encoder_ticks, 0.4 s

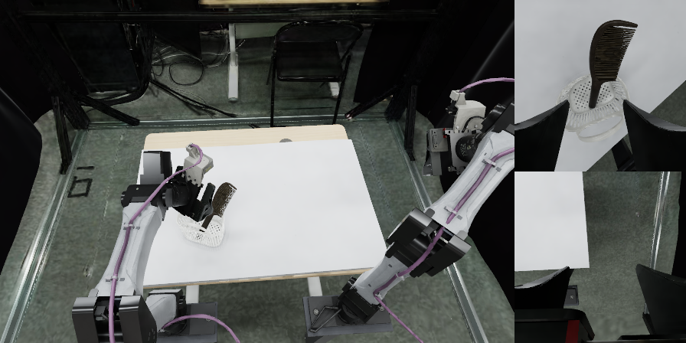R joints -48 98 122 -92 -22 -44, 248 -441 316, 52 0 -86, 1 -100 1, 87. L joints -1 66 54 -43 29 27, 267 155 168, 47 -50 -73, -64 -76 10, 70. Camera -151 28 923, 56 -4 -83, -6 -100 1
1504,3162,3437,1002,1795,1547,87,2033,2803,2657,1555,2381,2361,70

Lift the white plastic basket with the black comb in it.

1504,3162,3437,1002,1795,1547,87,2077,3092,2941,1279,2166,2410,70
